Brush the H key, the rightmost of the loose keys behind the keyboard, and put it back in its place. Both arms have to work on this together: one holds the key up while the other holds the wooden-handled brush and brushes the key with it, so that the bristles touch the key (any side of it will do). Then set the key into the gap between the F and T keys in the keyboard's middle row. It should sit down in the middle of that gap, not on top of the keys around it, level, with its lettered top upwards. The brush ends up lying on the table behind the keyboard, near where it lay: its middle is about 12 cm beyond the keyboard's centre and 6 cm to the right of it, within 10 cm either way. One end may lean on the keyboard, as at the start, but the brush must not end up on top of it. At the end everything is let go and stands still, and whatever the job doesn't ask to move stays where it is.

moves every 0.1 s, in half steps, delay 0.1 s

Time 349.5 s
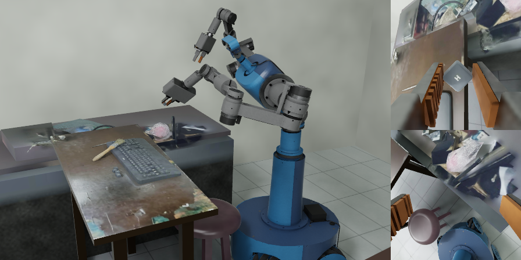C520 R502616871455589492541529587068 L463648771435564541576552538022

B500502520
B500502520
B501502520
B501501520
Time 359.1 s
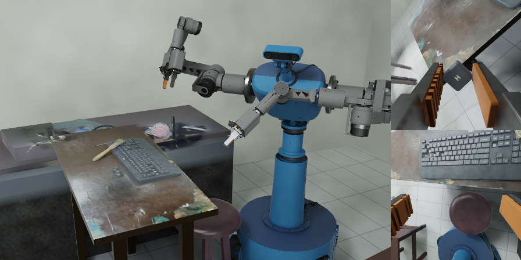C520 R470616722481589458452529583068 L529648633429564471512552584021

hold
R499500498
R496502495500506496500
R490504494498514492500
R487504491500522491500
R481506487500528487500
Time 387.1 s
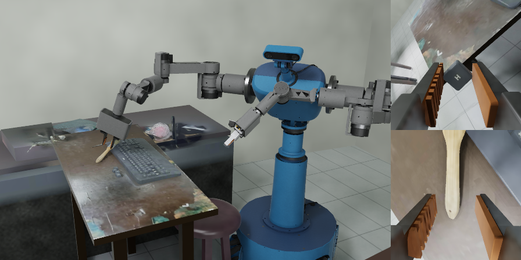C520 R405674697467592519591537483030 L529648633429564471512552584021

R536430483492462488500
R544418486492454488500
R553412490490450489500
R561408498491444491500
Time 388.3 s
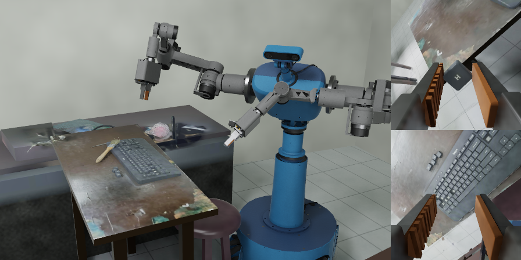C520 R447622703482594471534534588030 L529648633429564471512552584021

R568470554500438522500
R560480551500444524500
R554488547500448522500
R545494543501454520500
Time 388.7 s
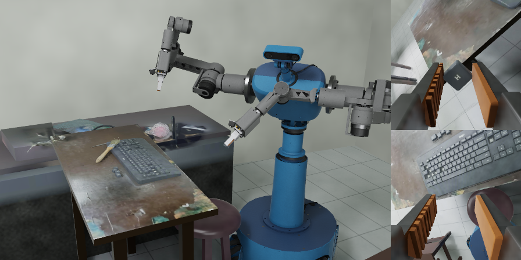C520 R462616714483591462484535592030 L529648633429564471512552584021

R537498536502464519500
R528500526502472517500
R518502520502478513500
R510502511501488506500
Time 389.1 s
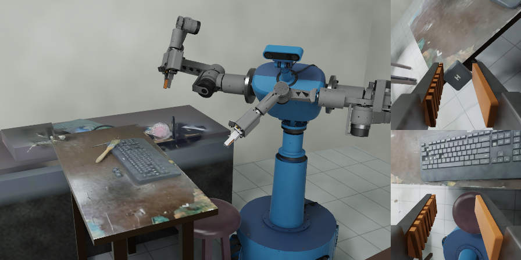C520 R469616721481589459455530585030 L529648633429564471512552584021

R504500503
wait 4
B500500494
B501500489
B501500485
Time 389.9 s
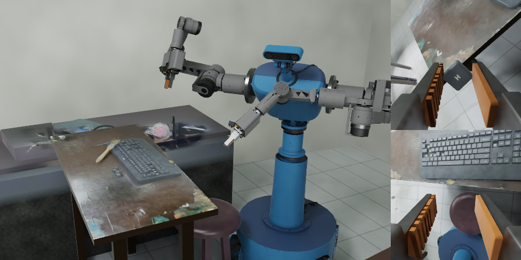C520 R470616722481589458452529583030 L529648633429564471512552584021

B501499482
B501499481
B502499480
B502499480
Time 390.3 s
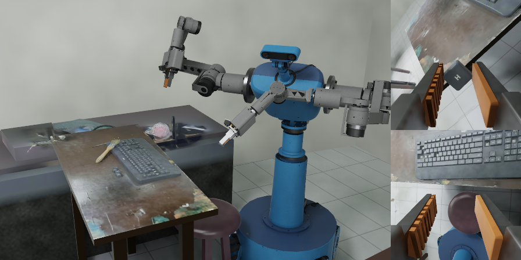C520 R468616728479589459455529585030 L524648637428564473515552584021

B502498480
B502498480
B502498480
B501499480
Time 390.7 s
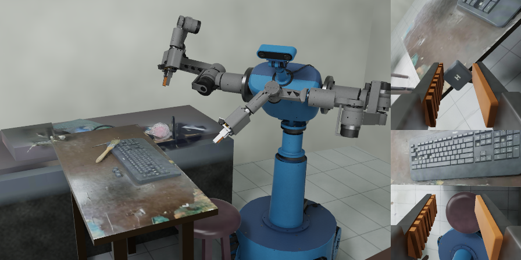C520 R467616734478589460459529586030 L519648641427564476519552583021

B501499480
B501498480
B501498480
B501498480
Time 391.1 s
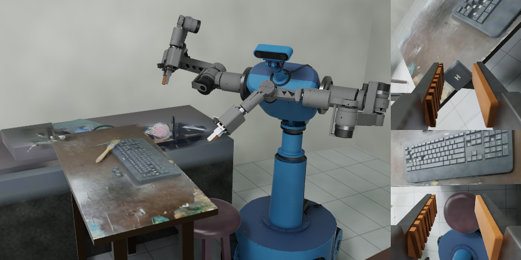C520 R465616740476589461462529588030 L514648645426564479522552582021

B501498481
B501498481
B501498480
B501498480
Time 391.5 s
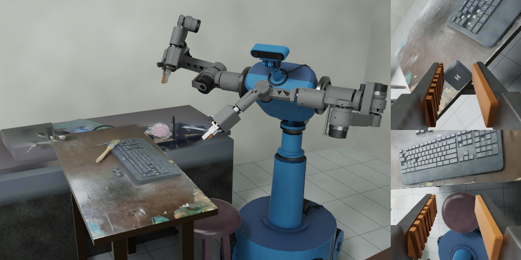C520 R464616747475589462466529590030 L509648649425564482526552581021

B501497480
B501497480
B501497480
B502498480
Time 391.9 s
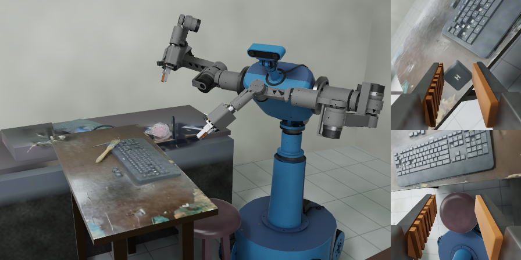C520 R463616753473589463470529591030 L504648654425564485529552580021

B502498480
B501498480
B501498480
B501498481
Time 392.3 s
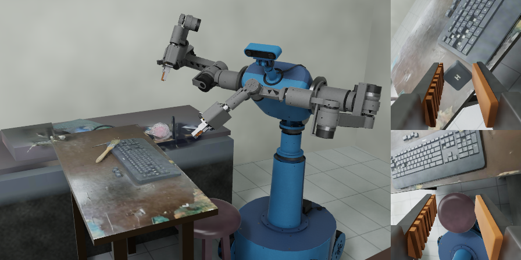C520 R463616760472589464473529592030 L499648659424564489532552579021

B501498480
B501498480
B501497480
B501497480
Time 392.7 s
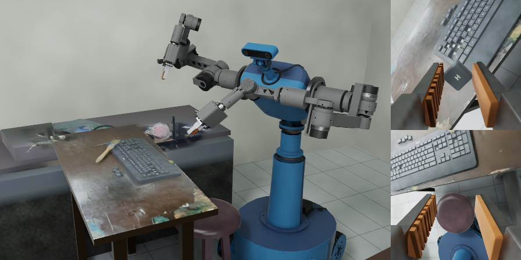C520 R462616766470589465477529593030 L494648664424564492535552578021

B502497480
B502498480
B502498481
B501498480
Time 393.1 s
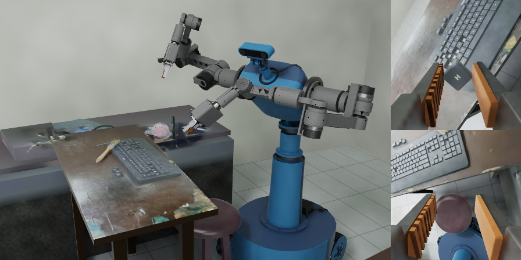C520 R462616773469589467481529594030 L490648669424564495539552576021

B501498480
B501498480
B501498480
B501498480
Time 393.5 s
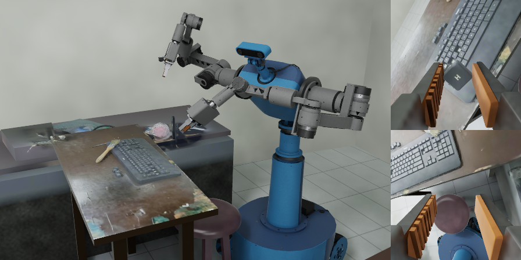C520 R462616779467589468485529595030 L486648675423564498542552574021

B501497481
B501497480
B502497480
B502498480
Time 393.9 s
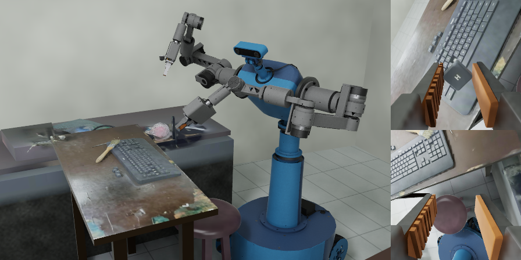C520 R463616786466589469489529595030 L482648681423564501545552573021

B502498480
B501498480
B501498481
B501498481
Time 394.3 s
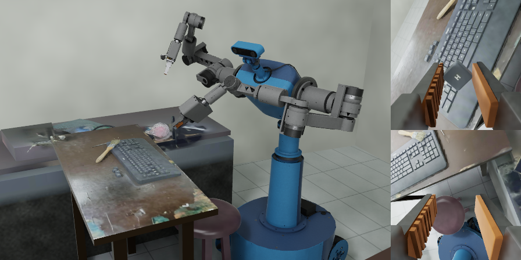C520 R463616792465589471493529596030 L478648686423564504548552571021

B501498480
B502498480
B502498480
B502497480
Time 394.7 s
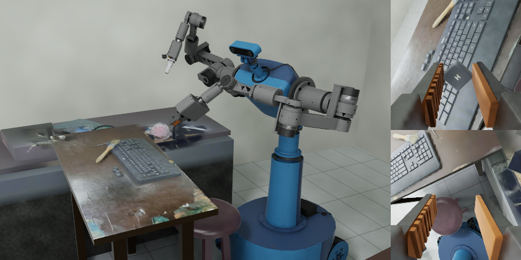C520 R464616799464589472497529596030 L475648692424564507550552569021

B501497480
B501497480
B501498480
B502498480
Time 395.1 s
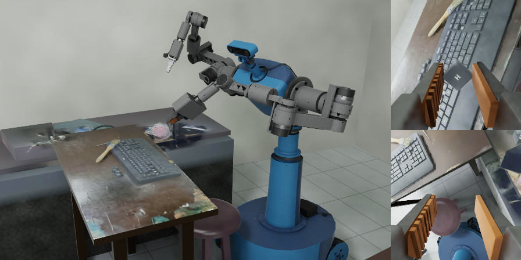C520 R465616805463589474501529596030 L472648698424564510553552567021

B502498480
B502498480
B501498480
B501498480
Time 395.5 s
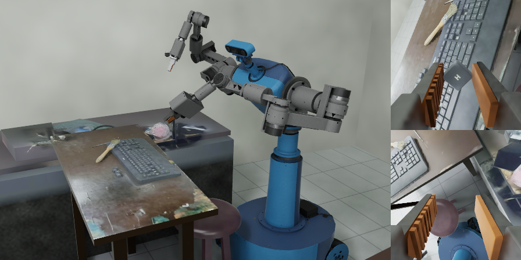C520 R467616811462589475504529596030 L469648705425564514556552564021

B501498481
B502498481
B502498480
B502498480
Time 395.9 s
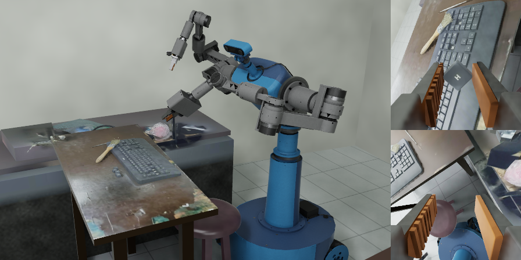C520 R469616818461589477508529595030 L466648711425564517558552562021

B501497480
B501497480
B501498480
B502498480
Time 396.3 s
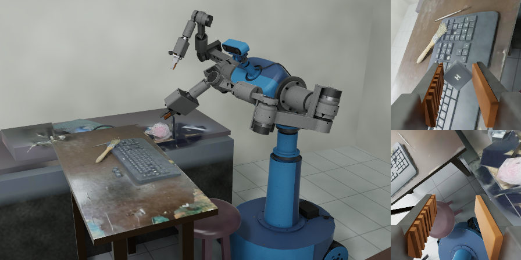C520 R471616824460589478512529595030 L464648717426564520561552560021

B502498480
B502498480
B502498480
B502498480
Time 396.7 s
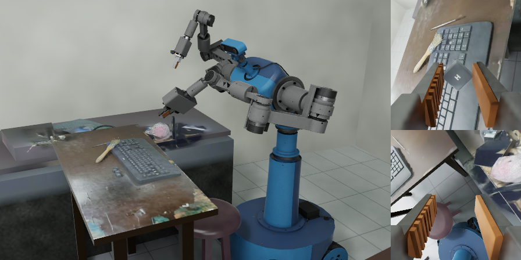C520 R473616830459589480516529594030 L462648724427564523563552557021

B502498480
B501498481
B501498481
B501498480
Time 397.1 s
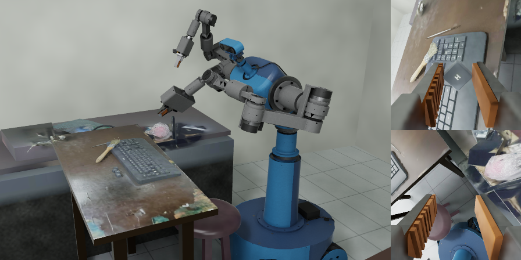C520 R475616836458589482520529594030 L460648730428564526566552555021

B502498480
B502498480
B502498480
B502498480
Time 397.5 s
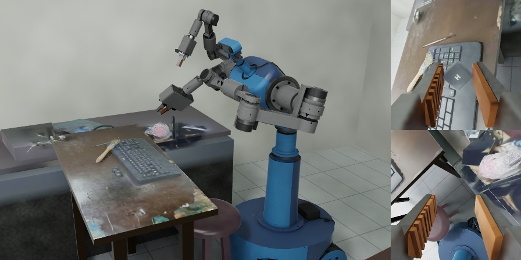C520 R478616842457589483524529593030 L458648737429564529568552552021

B502498480
B502498480
B502498480
B501498480
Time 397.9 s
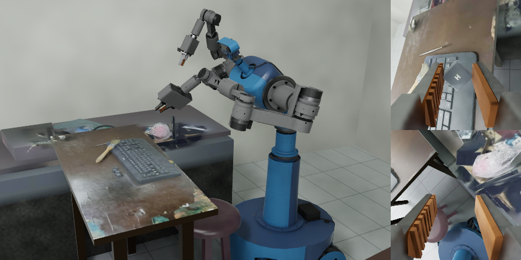C520 R481616848457589485528529592030 L457648744430564531570552549021

B501498481
B502498480
B502498480
B502498480
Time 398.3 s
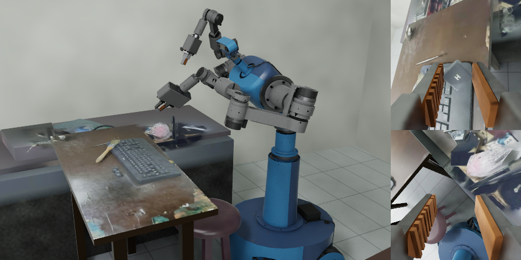C520 R484616853456589487531529591030 L456648750431564534572552546021

B502498480
B502498480
B502498480
B502498480
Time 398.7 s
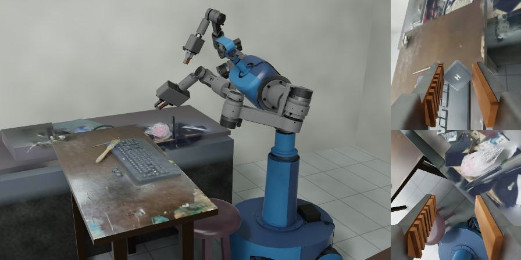C520 R488616859456589489535529589030 L455648757433564537574552543021

B501498486
B501498492
hold
hold
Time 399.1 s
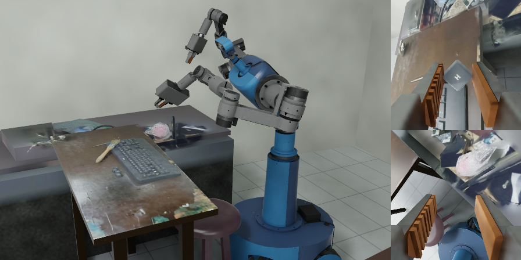C520 R491616863455589490538529588030 L455648763434564539575552541021

hold
hold
hold
L483508470499492496500
L447528392499470482500
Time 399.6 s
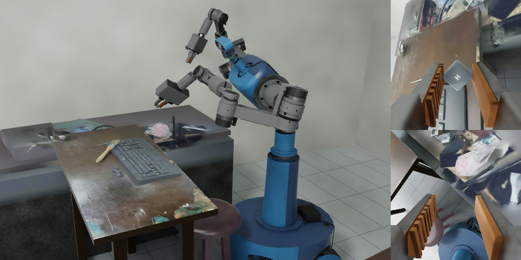C520 R491616864455589490538529588030 L454648762434565539575552541021

L422554300499446463500
L431578232502432449500
L470592207507426440500
L514592220510428439500
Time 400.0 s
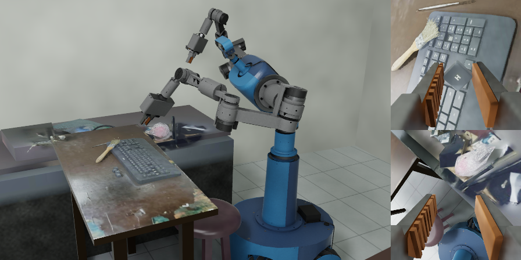C520 R491616864455589491538529588030 L441661716446583513563530572021

L550578267515440444500
L559556330517454454500
L543532402511472472500
L519510467504492491500
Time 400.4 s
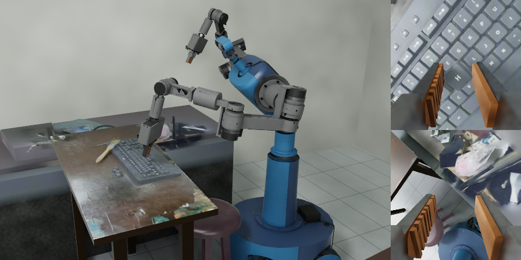C520 R491616864455589490538529588030 L450676671477597506534502594021

L503502494
hold
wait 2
L500504502
L500508502
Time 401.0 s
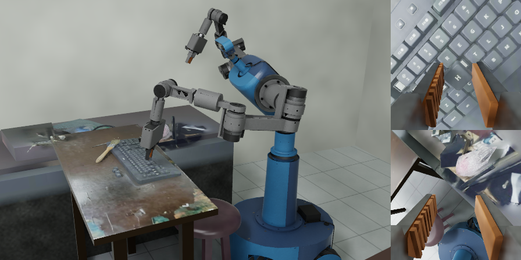C520 R490616863455589490538529588030 L452677668480598507532500595021

L500510502
L502508502
L501506504
L499506504
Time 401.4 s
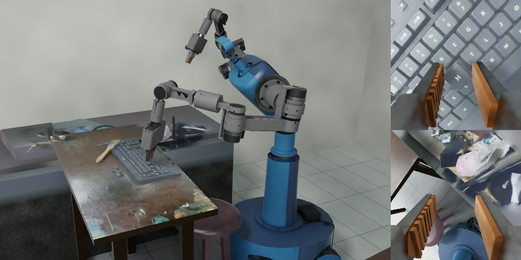C520 R490616863455589490538529588030 L453679669480598507533500594021

L500506502
L500506500
L500504500
L500504502
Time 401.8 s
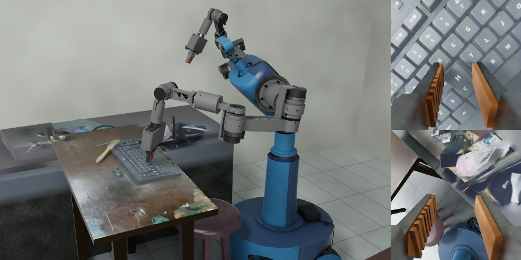C520 R490616863455589490538529588030 L453680669480598507533500594021

L500504502
L500504502
L500504502
L500504502
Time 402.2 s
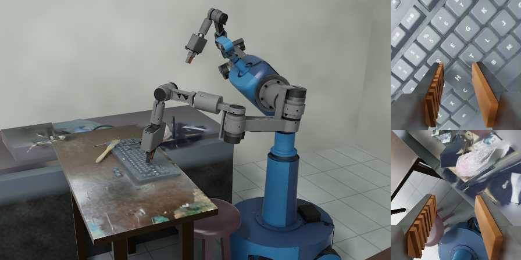C520 R490616863455589490538529588030 L452681669480598507533500594021

L500506500
L500506500
L500504502
L500504502
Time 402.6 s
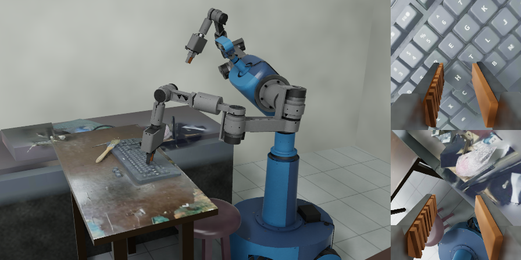C520 R490616863455589490538529588030 L453682670480598507533500594021

L500504502
hold
hold
hold
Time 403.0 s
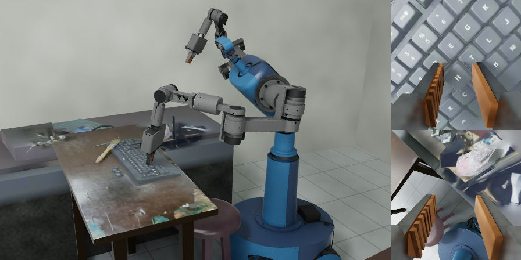C520 R490616863455589490538529588030 L452682670480598507533500594021

hold
L500502500
L500504498
hold
L500504500
L500506500
L500504500
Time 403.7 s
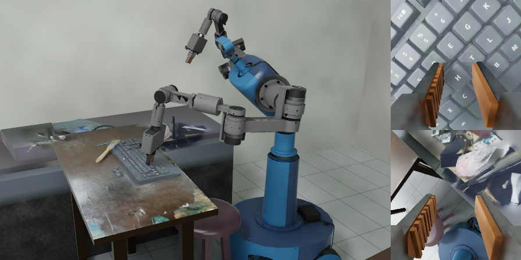C520 R490616863455589490538529588030 L453683670480598507533500594021

hold
hold
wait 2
L500502500500500500514
L500502500500500500505
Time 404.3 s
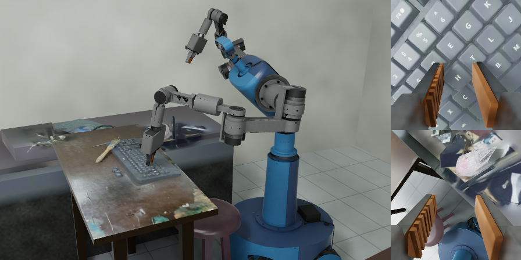C520 R490616863455589490538529588030 L453684670480598507533500594026

L498500500500500500495
hold
hold
hold
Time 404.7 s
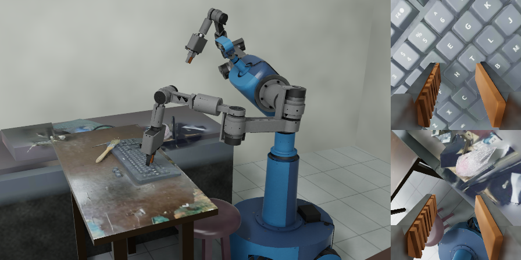C520 R491616863455589490538529588030 L453684670480598507533500595027

hold
L502488500
L504476501
L504474503
L504474503
L504472503
L504474501
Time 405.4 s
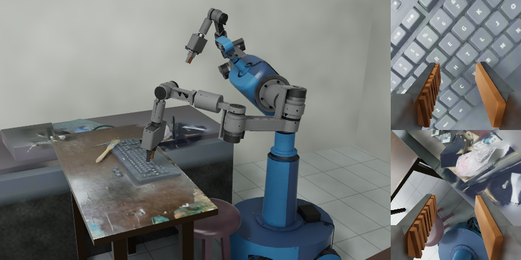C520 R491616863455589490538529588030 L453678670480598507533500594027

L504474501
L504474503
L504474503
L504472503
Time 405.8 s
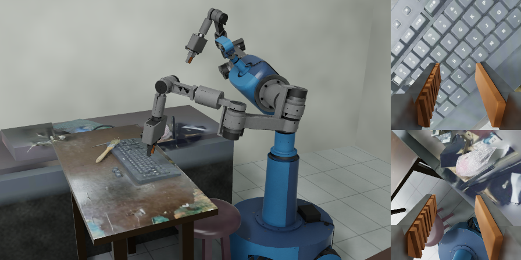C520 R491616863455589490538529588030 L454672670480598507533500594027

L504472503
L504474503
L502486500
L502498500
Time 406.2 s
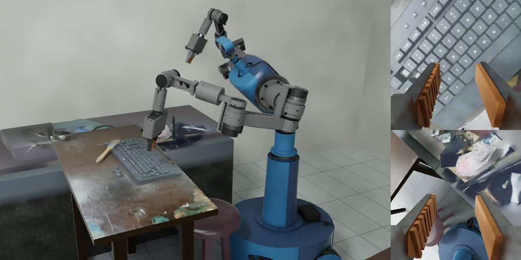C520 R491616863455589490538529588030 L455667670480598507533500594027

hold
hold
hold
hold
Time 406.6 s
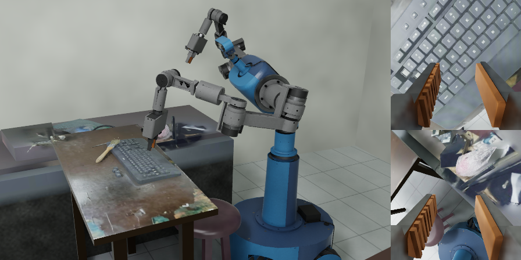C520 R491616863455589490538529588030 L455667671480598507533500594027

hold
hold
hold
hold
